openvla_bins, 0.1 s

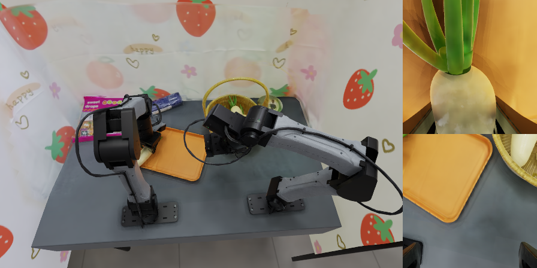R 57 43 721, -26 22 94, 96 -9 28, 80. L -218 62 924, -4 68 74, 90 34 -27, 42. Camera 841, -2 -53 -85

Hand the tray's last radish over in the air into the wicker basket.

128 128 128 128 128 128 209 129 122 120 128 127 128 0
